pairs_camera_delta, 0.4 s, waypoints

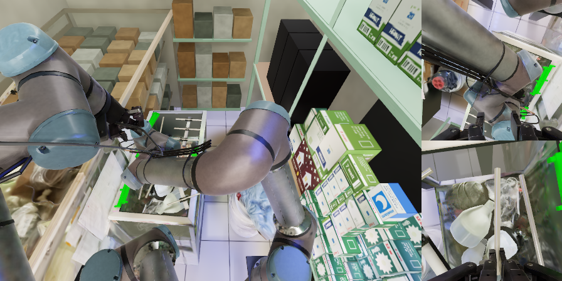R -260 157 986, -1 66 75, -98 -17 14, 6. L -214 -19 561, 12 32 94, -94 34 0, 36. Camera 894, 1 -66 -75

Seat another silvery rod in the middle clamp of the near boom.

R: position x=+68 y=+2 z=-4 rotation rx=-0.1 ry=+15.8 rz=+18.3 grip=-6 | L: position x=+0 y=+0 z=+0 grip=-1
